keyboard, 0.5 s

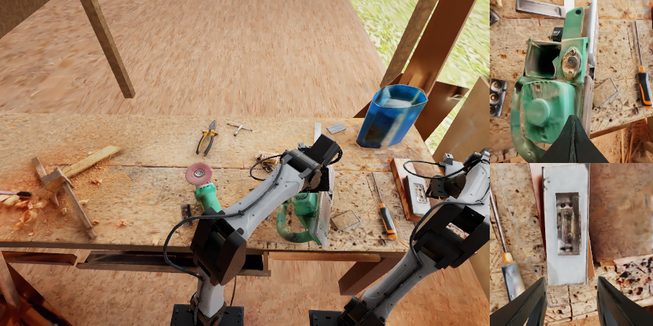R 615 745 451, 6 95 30, 97 1 -24, 46. L 195 663 445, 31 86 41, 95 -27 -17, 0. Camera 879, -1 78 62, 100 1 0

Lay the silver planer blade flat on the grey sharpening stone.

-
